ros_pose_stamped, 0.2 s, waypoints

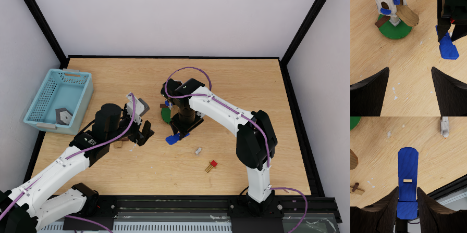R 250 -25 126, 1 -4 -100, -76 -65 2, 28. L 252 98 188, 59 -66 -46, -73 -68 4, 66. Camera -152 0 963, 50 -1 -87, 0 -100 1
right_pose: {position: {x: 0.2502, y: -0.0253, z: 0.1257}, orientation: {x: 0.909, y: -0.415, z: 0.012, w: 0.016}}
right_gripper: {position: 0.0276}
left_pose: {position: {x: 0.2524, y: 0.0977, z: 0.1882}, orientation: {x: 0.789, y: -0.332, z: 0.468, w: 0.222}}
left_gripper: {position: 0.0658}

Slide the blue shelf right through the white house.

right_pose: {position: {x: 0.2512, y: -0.0265, z: 0.1286}, orientation: {x: 0.909, y: -0.415, z: 0.014, w: 0.014}}
right_gripper: {position: 0.0000}
left_pose: {position: {x: 0.2520, y: 0.0977, z: 0.1840}, orientation: {x: 0.792, y: -0.332, z: 0.462, w: 0.221}}
left_gripper: {position: 0.0646}
